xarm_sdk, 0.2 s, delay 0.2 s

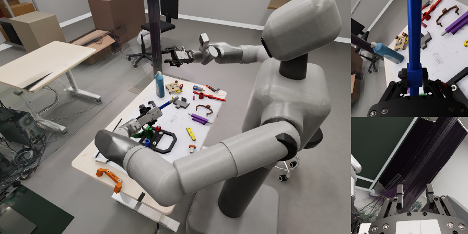R 451 -32 485, 43 86 28, 63 -51 59, 34. L 471 67 252, -4 -97 -25, -70 21 -68, 20. Camera 95 614 844, 32 -65 -69, -90 -44 0
right.set_servo_cartesian([450.7, -32.0, 485.4, 64.3, -49.3, 173.7])
right.set_gripper_position(414)
left.set_servo_cartesian([470.9, 67.4, 252.2, -110.0, -43.4, -168.4])
left.set_gripper_position(243)

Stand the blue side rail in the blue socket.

right.set_servo_cartesian([451.3, -32.1, 485.4, 64.2, -49.4, 173.5])
right.set_gripper_position(427)
left.set_servo_cartesian([475.6, 48.9, 292.7, -90.9, -52.1, -174.7])
left.set_gripper_position(0)
